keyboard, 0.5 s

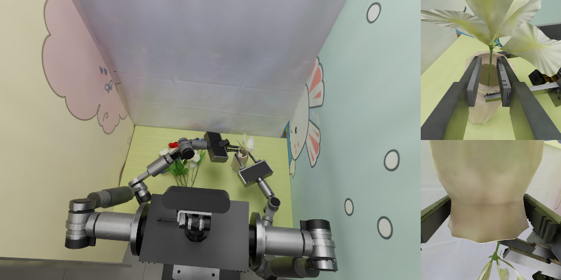R 186 1147 538, -42 17 89, -91 0 -42, 62. L 156 1093 540, 87 47 14, 24 -15 -96, 16. Camera 1335, 1 88 48, 100 -1 0

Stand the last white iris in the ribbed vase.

R> x41 L> a85 f16 s7 k16 q18 j15 z8
